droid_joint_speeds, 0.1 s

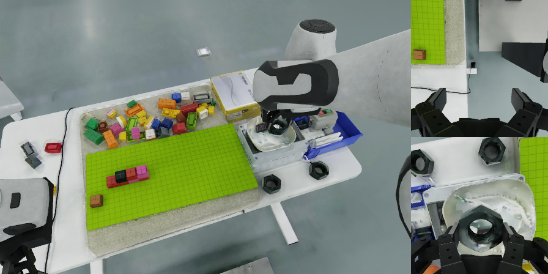R joints 2 12 -12 -124 4 137 130, 557 -346 175, 2 0 -100, 13 99 0, 52. L joints 0 -40 1 -155 0 113 44, 325 254 303, -3 -1 -100, -100 -2 3, 85. Camera 150 0 809, 54 -15 -82, -27 -96 0

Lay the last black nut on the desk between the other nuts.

[0.00, 0.00, 0.00, 0.00, 0.00, 0.00, 0.00, 0.86, 0.00, 0.00, 0.00, 0.00, 0.00, 0.00, 0.00, 0.00]
